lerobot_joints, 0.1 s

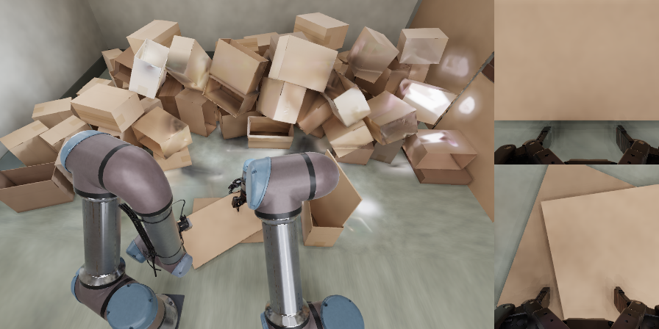R joints 103 -50 109 -146 -84 -10, 514 0 14, -6 9 -99, -39 92 10, 88. L joints 66 -61 157 -187 -90 -148, 295 294 5, 0 0 -100, -82 -57 0, 88. Camera -116 -35 1074, 66 3 -75, 5 -100 0
{"right_j1.pos": 102.8, "right_j2.pos": -50.3, "right_j3.pos": 109.1, "right_j4.pos": -146.0, "right_j5.pos": -84.4, "right_j6.pos": -9.7, "right_grip.pos": 100, "left_j1.pos": 66.1, "left_j2.pos": -60.6, "left_j3.pos": 157.3, "left_j4.pos": -187.2, "left_j5.pos": -90.2, "left_j6.pos": -148.5, "left_grip.pos": 100}

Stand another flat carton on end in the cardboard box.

{"right_j1.pos": 102.8, "right_j2.pos": -50.0, "right_j3.pos": 109.1, "right_j4.pos": -146.4, "right_j5.pos": -84.4, "right_j6.pos": -9.7, "right_grip.pos": 100, "left_j1.pos": 66.1, "left_j2.pos": -60.3, "left_j3.pos": 157.3, "left_j4.pos": -187.4, "left_j5.pos": -90.2, "left_j6.pos": -148.4, "left_grip.pos": 100}
